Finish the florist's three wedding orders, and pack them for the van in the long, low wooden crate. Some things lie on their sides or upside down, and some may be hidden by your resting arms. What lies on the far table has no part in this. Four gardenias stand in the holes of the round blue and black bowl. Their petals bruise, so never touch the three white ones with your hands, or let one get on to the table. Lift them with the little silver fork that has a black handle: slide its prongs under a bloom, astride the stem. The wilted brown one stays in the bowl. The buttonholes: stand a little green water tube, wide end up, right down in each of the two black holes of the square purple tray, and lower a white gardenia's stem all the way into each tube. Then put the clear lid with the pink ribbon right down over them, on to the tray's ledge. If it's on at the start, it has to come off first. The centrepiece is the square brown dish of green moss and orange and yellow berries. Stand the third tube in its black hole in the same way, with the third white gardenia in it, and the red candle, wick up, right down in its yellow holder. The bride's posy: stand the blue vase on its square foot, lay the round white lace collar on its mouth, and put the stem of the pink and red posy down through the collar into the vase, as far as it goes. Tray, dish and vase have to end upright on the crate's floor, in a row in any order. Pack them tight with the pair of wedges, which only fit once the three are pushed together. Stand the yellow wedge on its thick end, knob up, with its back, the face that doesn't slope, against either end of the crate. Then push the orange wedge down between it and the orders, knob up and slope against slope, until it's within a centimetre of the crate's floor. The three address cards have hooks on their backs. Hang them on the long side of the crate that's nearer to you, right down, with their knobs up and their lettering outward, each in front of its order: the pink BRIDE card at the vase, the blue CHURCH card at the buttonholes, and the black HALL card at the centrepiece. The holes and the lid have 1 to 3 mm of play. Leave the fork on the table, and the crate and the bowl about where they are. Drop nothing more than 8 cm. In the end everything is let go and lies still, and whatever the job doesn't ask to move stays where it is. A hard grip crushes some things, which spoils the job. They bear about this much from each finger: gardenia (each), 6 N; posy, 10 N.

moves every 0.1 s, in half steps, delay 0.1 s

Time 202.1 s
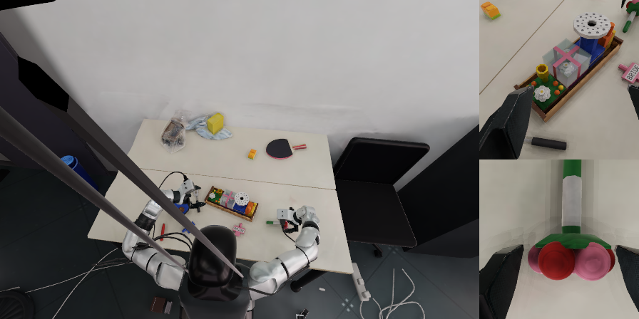C551 R562746352467594510512494599071e564684308 L469708366580550533538500407077e416692311

hold
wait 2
R500500500500500500495
R500500500500500500495
R500500500500500500495
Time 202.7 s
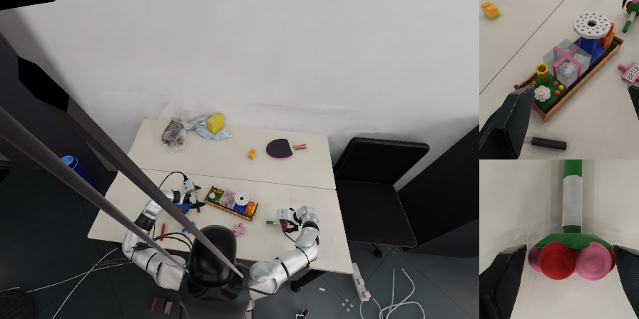C551 R562746352467594510512493599066e564684308 L469708366580550533538500407077e416692311

hold
hold
hold
hold
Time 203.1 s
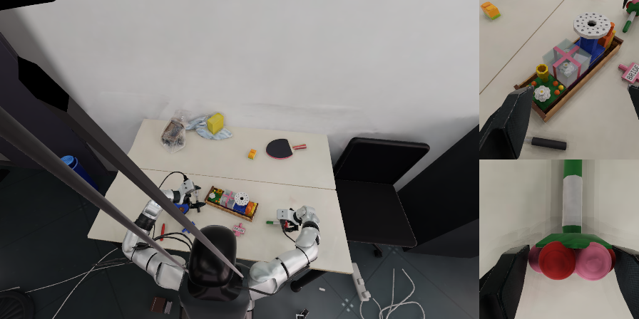C551 R562746352467594510512493599062e564684308 L469708366580550533538500407077e416692311

hold
R500500500500500500495
R500500500500500500495
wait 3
R500500500500500500495
R500500500500500500508
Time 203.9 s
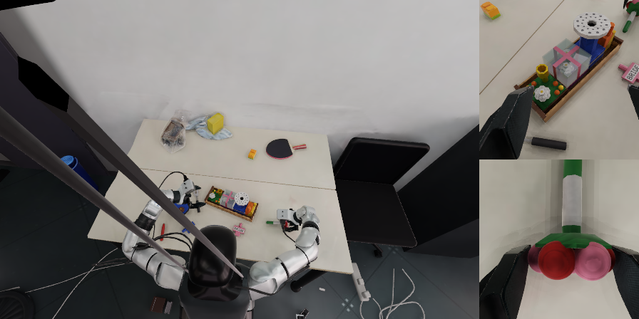C551 R562747352467594510512493599060e564684308 L469708366580550533538500407077e416692311

hold
hold
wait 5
R500480500
R500462500
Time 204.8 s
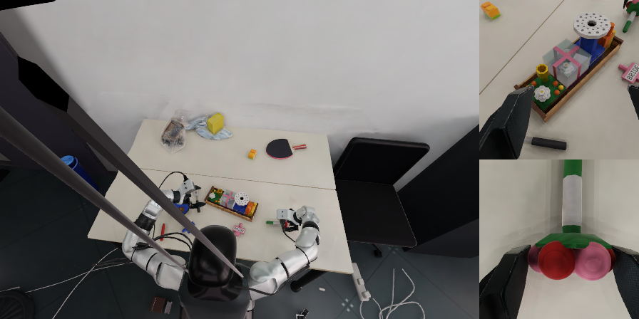C551 R562746352467594510512493599060e564684308 L469708366580550533538500407077e416692311

R496444500
R494438500
R492434500
R490434501498496500500
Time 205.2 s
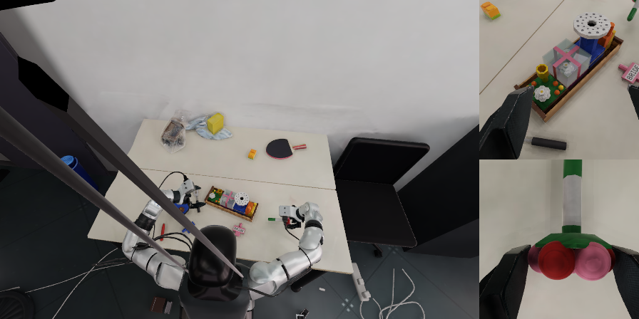C551 R563736352467594511513492599060e565679306 L469708366580550533538500407077e416692311

R469438518507476488500
R450442535517454475500
R430442546528434462500
R423442548533426454500
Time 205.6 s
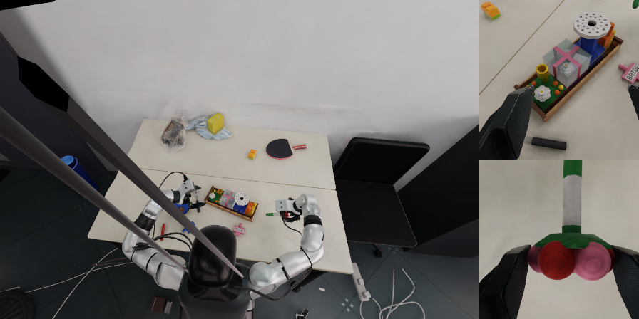C551 R558725356474596513495485599060e564673305 L469708366580550533538500407077e416692311

R416440547539424452500
R416438545543424450500
R416438539547424449500
R414436537549426451500
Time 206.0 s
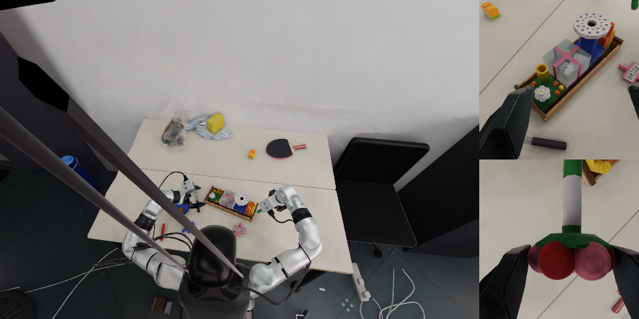C551 R544714364493596528447472580060e562667307 L469708366580550533538500407077e416692311

R412438533551426451500
R410440533555428451500e485494517
R412450531554432455500e485500519
R412456533554436459500
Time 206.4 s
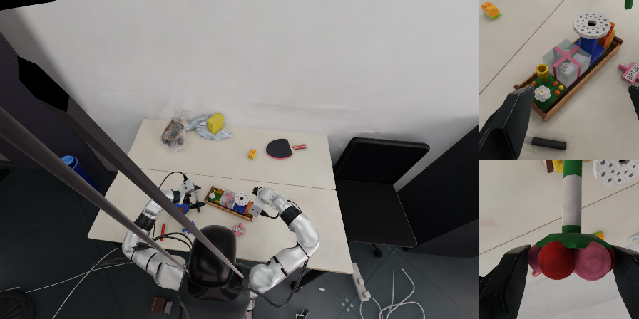C551 R530705369502584554412476540060e559664309 L469708366580550533538500407077e416692311

R420464531550442463500
R423470526548448465500
R435476522540456472500
R443484519535462476500
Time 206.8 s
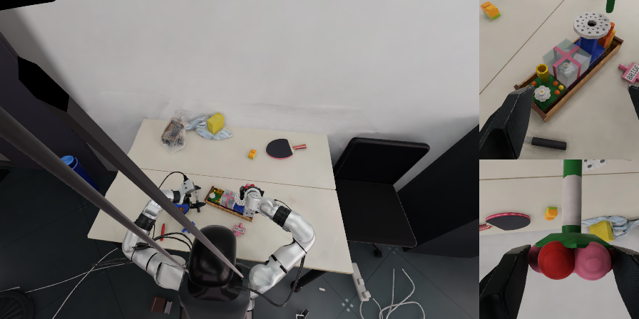C551 R517701374496567574401490504060e556665313 L469708366580550533538500407077e416692311

R461500514525474485500
R472514510518484491500
R482510505510492495500
R486498503506494498500
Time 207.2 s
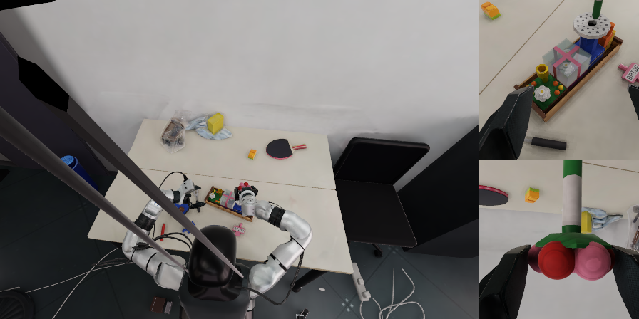C551 R512703376492558581401500490060e555666315 L469708366580550533538500407077e416692311

R490492501504496500500
R490492501
R490492501
R490492501
R492492500
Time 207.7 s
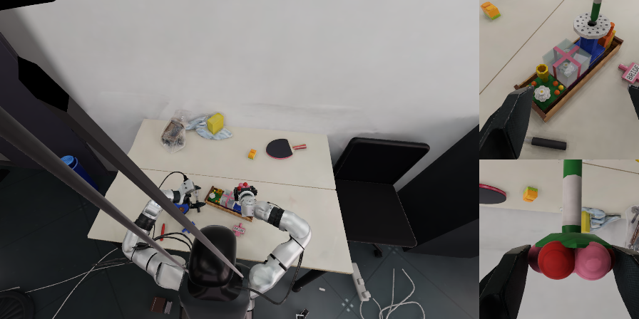C551 R511703376491557581401501488060e554667316 L469708366580550533538500407077e416692311

R494492500
R496494500
R496496500
hold
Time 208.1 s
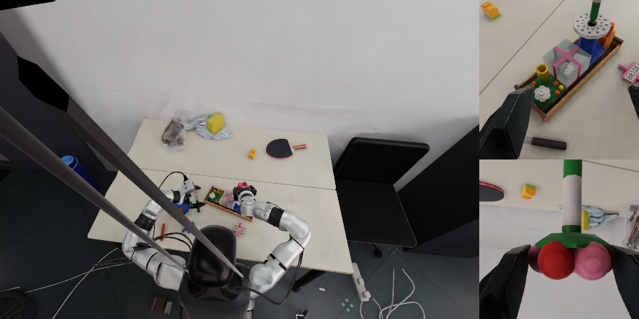C551 R511702376490556582401501488060e554667316 L469708366580550533538500407077e416692311

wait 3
R500502500
R500504502
R500508500
R502514500
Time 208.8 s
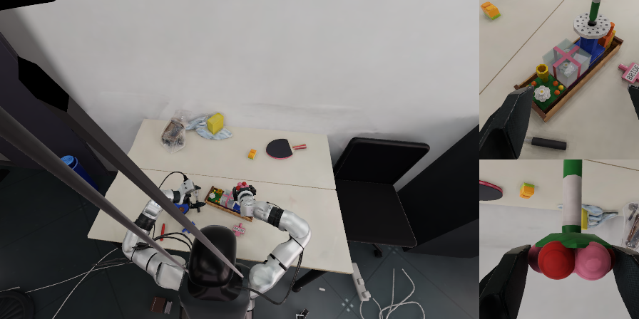C551 R510702376490556582401501487060e554667316 L469708366580550533538500407077e416692311

R504518500
R502520500
R502522498
R502526498
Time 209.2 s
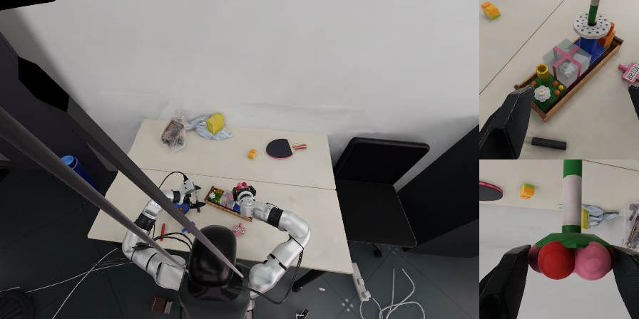C551 R510704377490556583401500488060e554668316 L469708366580550533538500407077e416692311

R502526498
R502524500
R502524498
R502524498
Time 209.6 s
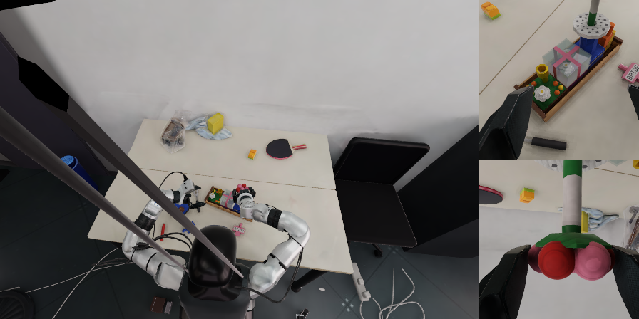C551 R510707377490556583401500488060e554669317 L469708366580550533538500407077e416692311

R502526498
R502526498
R502524498
R502524498
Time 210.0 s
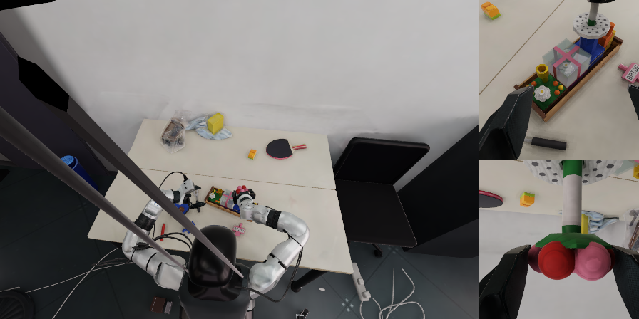C551 R510710377490556582401500488060e554671317 L469708366580550533538500407077e416692311

R500524498
R502526498
R502524498
R502524498
